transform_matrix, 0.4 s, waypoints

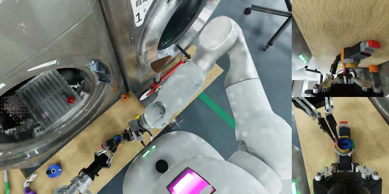R 330 36 260, 16 47 -87, 95 -31 1, 36. L 324 92 311, 16 -90 -41, 98 19 -3, 7. Camera 203 13 1180, 23 -20 -95, -66 -75 0
right matrix: 0.267 0.950 0.159 0.330 0.825 -0.311 0.472 0.036 0.498 0.005 -0.867 0.260; gripper: 0.036
left matrix: -0.100 0.982 0.158 0.324 0.402 0.185 -0.897 0.092 -0.910 -0.026 -0.414 0.311; gripper: 0.007

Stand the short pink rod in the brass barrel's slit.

right matrix: 0.268 0.950 0.159 0.329 0.824 -0.312 0.472 0.036 0.498 0.005 -0.867 0.260; gripper: 0.020
left matrix: -0.100 0.983 0.156 0.326 0.404 0.183 -0.896 0.090 -0.909 -0.027 -0.415 0.310; gripper: 0.000
